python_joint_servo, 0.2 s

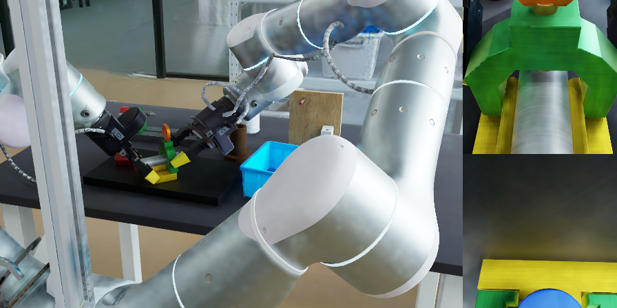R joints 16 -64 5 79 13 21 75, 518 76 69, -58 64 -51, -74 -67 -1, 71. L joints -12 -44 30 119 65 100 -4, 481 118 39, 42 -45 -79, -74 -68 0, 72. Camera -563 -394 560, 88 27 -39, 29 -96 -1
right.servo_j([0.280, -1.119, 0.084, 1.378, 0.230, 0.359, 1.314])
right.gripper.move(0.071)
left.servo_j([-0.212, -0.759, 0.526, 2.075, 1.127, 1.752, -0.077])
left.gripper.move(0.072)

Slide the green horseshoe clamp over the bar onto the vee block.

right.servo_j([0.285, -1.122, 0.086, 1.387, 0.234, 0.371, 1.316])
right.gripper.move(0.030)
left.gripper.move(0.031)
